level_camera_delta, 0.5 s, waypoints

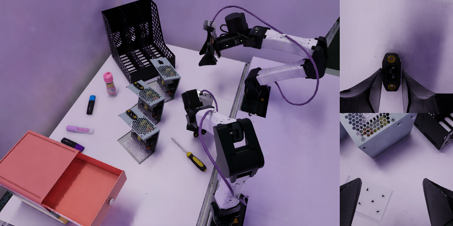R 135 754 881, -91 40 4, 11 13 99, 82. L 115 898 599, 20 82 54, 94 -1 -35, 24. Camera 942, 0 80 60, 100 0 0

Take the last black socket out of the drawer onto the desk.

R500500500500500500500 L499511499499500500493
